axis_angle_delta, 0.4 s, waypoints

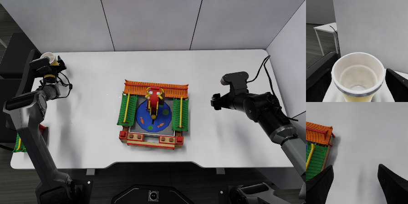R 322 -248 203, 52 9 -85, 17 -98 1, 71. L 580 518 72, 90 35 -24, 36 -93 0, 90. Camera 2 -5 852, 42 2 -91, 1 -100 -2

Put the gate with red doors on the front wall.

right position: 0.0 0.0 0.0; rotation: 0.40 0.57 -0.71 0.1; gripper: 7.2
left position: -1.8 -0.7 0.4; rotation: -0.40 0.92 -0.03 0.1; gripper: 9.1
